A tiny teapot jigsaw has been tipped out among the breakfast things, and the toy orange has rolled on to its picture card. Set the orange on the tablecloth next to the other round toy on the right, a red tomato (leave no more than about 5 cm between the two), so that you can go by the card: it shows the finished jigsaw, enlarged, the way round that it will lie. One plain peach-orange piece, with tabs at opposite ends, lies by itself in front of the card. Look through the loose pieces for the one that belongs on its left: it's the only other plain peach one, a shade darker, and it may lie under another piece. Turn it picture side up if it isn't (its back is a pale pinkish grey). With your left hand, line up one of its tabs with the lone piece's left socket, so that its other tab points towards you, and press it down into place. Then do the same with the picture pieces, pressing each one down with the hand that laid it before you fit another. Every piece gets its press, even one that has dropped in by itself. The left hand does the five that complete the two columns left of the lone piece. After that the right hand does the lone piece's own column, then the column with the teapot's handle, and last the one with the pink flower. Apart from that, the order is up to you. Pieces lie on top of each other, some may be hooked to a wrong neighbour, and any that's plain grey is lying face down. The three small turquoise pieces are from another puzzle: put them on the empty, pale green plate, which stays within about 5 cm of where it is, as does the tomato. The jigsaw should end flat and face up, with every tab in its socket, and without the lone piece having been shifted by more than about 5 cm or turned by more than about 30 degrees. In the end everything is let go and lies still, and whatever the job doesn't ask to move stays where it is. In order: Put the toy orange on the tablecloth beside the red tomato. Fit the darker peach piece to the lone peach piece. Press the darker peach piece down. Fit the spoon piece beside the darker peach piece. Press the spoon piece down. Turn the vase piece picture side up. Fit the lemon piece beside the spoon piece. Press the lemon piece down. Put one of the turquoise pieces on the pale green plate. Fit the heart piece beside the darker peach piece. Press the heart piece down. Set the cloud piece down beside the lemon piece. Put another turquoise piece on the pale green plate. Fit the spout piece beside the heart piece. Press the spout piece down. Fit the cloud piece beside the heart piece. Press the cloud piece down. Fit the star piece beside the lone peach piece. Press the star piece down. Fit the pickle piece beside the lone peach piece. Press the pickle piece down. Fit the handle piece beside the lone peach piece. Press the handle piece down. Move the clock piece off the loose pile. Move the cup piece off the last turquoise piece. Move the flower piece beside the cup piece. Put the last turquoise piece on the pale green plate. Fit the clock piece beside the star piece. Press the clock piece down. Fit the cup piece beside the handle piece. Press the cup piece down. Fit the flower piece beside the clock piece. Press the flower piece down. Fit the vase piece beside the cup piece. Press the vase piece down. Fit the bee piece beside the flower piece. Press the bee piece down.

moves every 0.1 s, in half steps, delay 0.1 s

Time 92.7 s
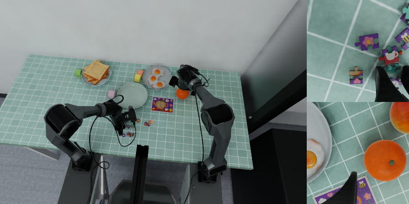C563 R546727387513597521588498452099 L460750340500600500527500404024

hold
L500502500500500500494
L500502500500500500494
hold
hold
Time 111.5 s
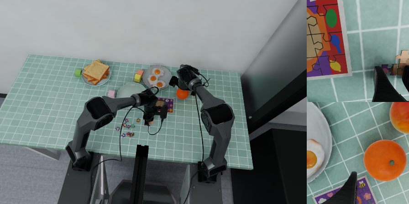C563 R546727386513597521588498452099 L500749354499600500480499402028

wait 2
L500494500
L500490500
L500484504
L503478508
L503478508
L503482506
L500486504
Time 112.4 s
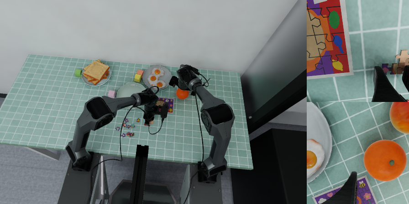C563 R546727386513597521588498452099 L500748354499600499480499402028

L500488504
L500488504
L500488502
L500490502
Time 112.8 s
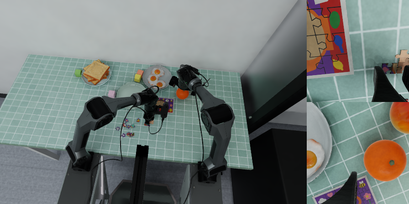C563 R546727386513597521588498452099 L500748354499600499480499402028

L500492502
L500494502
hold
hold
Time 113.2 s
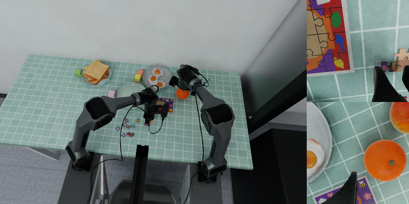C563 R546727386513597521588498452099 L500747354499600500480499402028

hold
hold
L498506502500500500472
L496512502500500500472
L498516502500500500485
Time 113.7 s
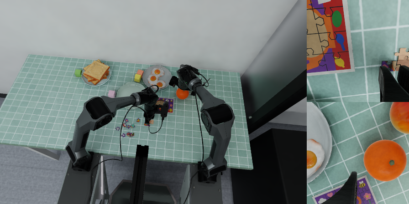C563 R546727386513597521588498452099 L500746354499600500480500402008

L498518500
L498522498
L498524498
L498528498
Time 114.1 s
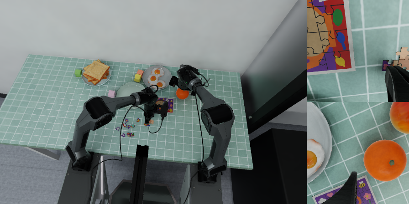C563 R546727386513597521588498452099 L500747355499600500481500402000

L496534496
L496536496
L496532496
L496526498
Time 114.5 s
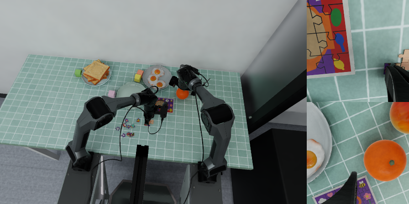C563 R546727386513597521588498452099 L500749355500600500481500402000

L498520498
L498520498
L496520496
L498520498
L498520498
L498518498
L498516498
L498516498
L498516498
L498516498
L498516498
L498516498
L498516498
L498516498
L498516498
L498506498
L498496500
L498486500
L498476500
L491458489
L484442477
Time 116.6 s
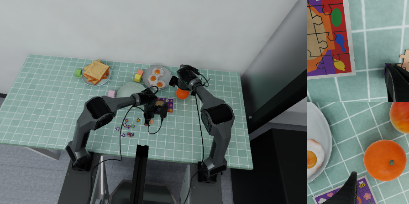C563 R546727386513597521588498452099 L499749355500600500480500402000

L486448481
L491464487
L495480490
L497484490
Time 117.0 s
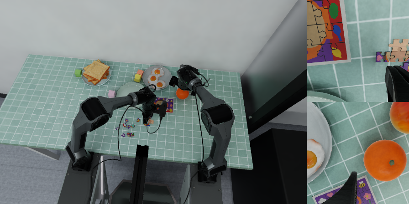C563 R546727386513597521588498452099 L498744354500600500480500402000

L497484490
L497484492
L497488494
L500492496
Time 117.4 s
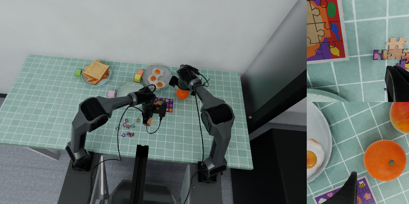C563 R546727386513597521588498452099 L498743353500600500480500402000

L500496498
hold
hold
hold
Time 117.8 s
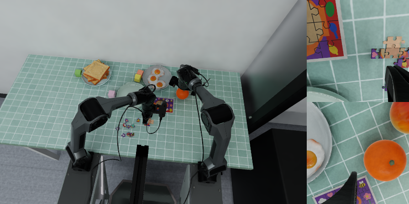C563 R546727386513597521588498452099 L497742352499600500480500402000

L487498487500484500527
L471494475500468500527
L449496457500442498519
L436498446500424498500
L425504437502406496500
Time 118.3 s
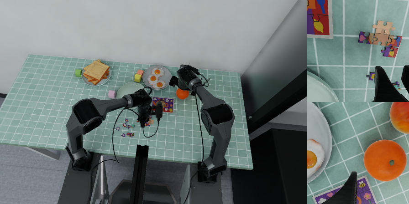C563 R546727386513597521588498452099 L490741347497600498500498400026

L421508429502398496500
L423512431501398494500
L427514435501402494500
L445514447501418494500
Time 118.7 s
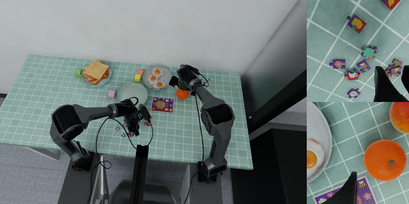C563 R546727386513597521588498452099 L475741334497600499552501414026

L457516456501432494500
L478518476501458494500
L489520491501478494500
L498520500501492494500
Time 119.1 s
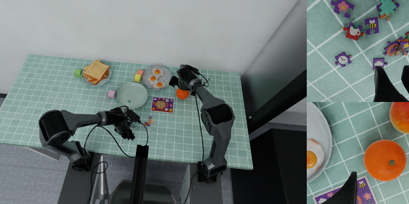C563 R546727386513597521588498452099 L466744327497600499577502436026

L500518504501496494500
L502512504
L504508504
L506506503
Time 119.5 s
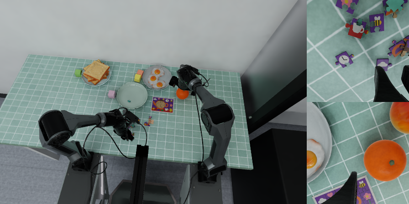C563 R546727386513597521588498452099 L465746327499600500578501438026

L506504503
L506504503
L504504502
L504504502
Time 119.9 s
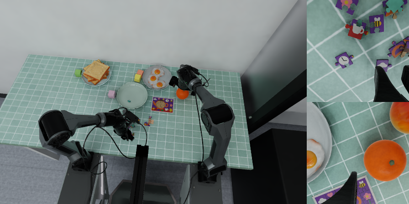C563 R546727386513597521588498452099 L465746327500600500578500438026

L502504502
hold
hold
hold
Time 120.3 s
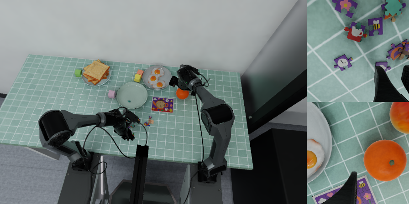C563 R546727386513597521588498452099 L466746327501600500579500438026

hold
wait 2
L496506498
L494512499
L494512499
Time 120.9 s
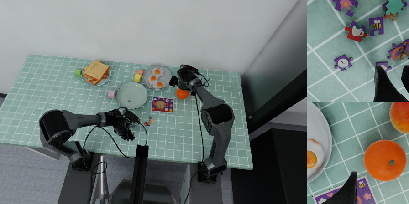C563 R546727386513597521588498452099 L466747327500600500579500438026

L494512501
L492510501
L492512501
L492512501
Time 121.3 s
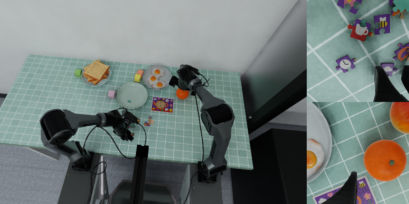C563 R546727386513597521588498452099 L464749327500600500579500438026

L496508500
L498504500
hold
hold
